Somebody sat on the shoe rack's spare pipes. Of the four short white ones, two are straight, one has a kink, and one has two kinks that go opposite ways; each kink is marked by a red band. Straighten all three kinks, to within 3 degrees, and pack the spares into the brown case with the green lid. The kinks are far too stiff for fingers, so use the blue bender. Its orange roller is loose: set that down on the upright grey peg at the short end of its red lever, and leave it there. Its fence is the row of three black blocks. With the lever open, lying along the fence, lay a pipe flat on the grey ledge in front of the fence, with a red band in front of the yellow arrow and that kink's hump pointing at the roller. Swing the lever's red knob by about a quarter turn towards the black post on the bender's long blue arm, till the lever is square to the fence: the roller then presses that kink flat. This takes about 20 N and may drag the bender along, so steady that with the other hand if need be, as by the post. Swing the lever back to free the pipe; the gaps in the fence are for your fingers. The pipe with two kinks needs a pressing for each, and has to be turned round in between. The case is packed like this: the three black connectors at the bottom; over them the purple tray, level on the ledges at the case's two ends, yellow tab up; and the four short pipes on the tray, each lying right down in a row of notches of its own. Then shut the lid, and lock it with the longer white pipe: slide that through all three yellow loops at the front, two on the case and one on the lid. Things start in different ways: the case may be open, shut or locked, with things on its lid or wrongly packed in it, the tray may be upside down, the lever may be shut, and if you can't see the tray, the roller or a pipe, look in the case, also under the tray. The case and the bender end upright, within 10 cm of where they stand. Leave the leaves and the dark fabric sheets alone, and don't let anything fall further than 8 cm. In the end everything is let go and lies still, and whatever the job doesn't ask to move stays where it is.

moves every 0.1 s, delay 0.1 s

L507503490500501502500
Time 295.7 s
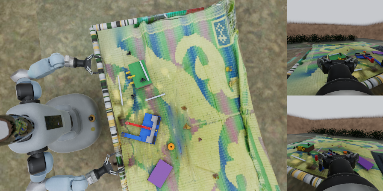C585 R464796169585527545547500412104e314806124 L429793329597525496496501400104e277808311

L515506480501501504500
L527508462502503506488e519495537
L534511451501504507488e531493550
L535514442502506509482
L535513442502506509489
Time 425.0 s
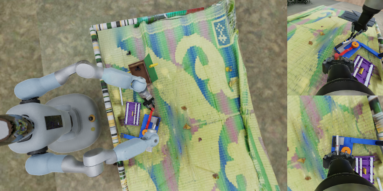C585 R514842202507600497402507518010e435720181 L518837250534577446419494441024e409749313

R501515502 L500500503
R502513501 L500501503
R502508501e503510490 L501501503
R502506501e503508488 L501501503
R501503501501501499514 L501501503
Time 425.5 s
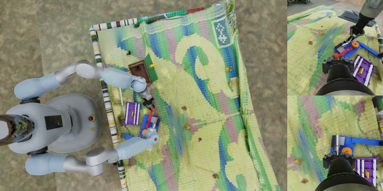C585 R514848203507600496402507517010e437724180 L518837250534577446419494441024e409749313

R501501500500501499509 L501501503
R500500499500501500507 L501500503
L501501503
L501501503
L501501503
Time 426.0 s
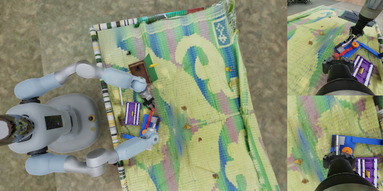C585 R514848203507600496402508518018e436722178 L518837250534577446419494441024e409749313

R500487499 L501500503
R500475499 L500501503
R491465498503501499505 L500501503
R480465495505502499505 L501500503
R460467494510503499515e477454445 L501501503
R446470497513504498513e469455432 L501501503
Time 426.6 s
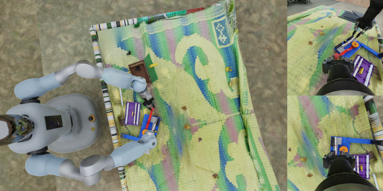C585 R505831201511599506403509523028e428709162 L518837250534577446419494441024e409749313

R434477497516504500520 L501501503
R430482499517503500514 L500501503
R429489497517504500517 L500501503
R428494496517504500511 L501501503
R430502496516504501509 L501501503
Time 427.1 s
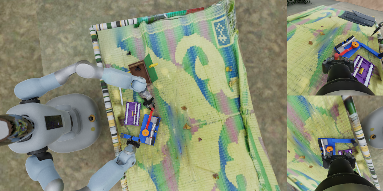C585 R477824199514594532406504533051e410700131 L518837250534577446419494441024e409749313

R433507496516504501500 L501501503
R448508498512502501500 L500500503
R462507500508502501500 L500501503
R484502501504501499500 L501501503
R493502500 L501501503
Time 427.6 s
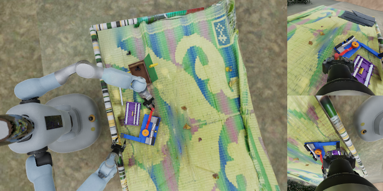C585 R455827198516587547407496537054e394707110 L518837250534577446419494441024e409749313

L501501503
L501501503
L501501503
L500501503
L500501503
L501500503
L501500503
R501508502 L501501503
R502516505 L500501503
R502521506 L500501503
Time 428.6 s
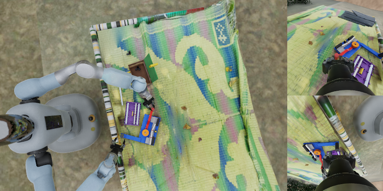C585 R455830199516586548407497537054e395708109 L518837250534577446419494441024e409749313

R503522507 L501501503
R502521506 L501501503
R502519505 L501501503
R502510503 L500501503
R501503501 L500501503
